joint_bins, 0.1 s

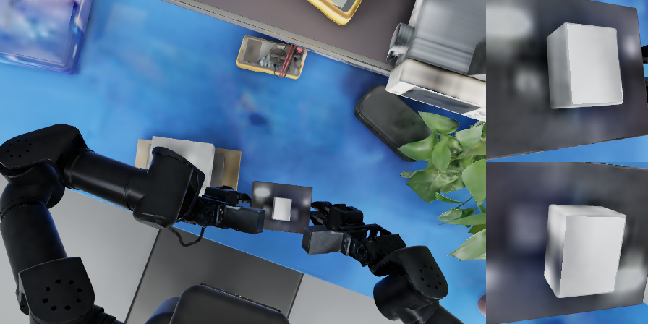R joints -26 -74 59 -143 -5 35 38, 292 -137 186, 16 52 -84, 94 19 30, 14. L joints -42 45 -63 -143 73 80 22, 250 27 190, 20 -47 -86, -97 -19 -13, 15. Camera 278 38 1279, 6 2 -100, 33 -94 0

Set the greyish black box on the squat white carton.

124 138 129 123 132 143 132 34 121 142 125 122 128 119 120 33
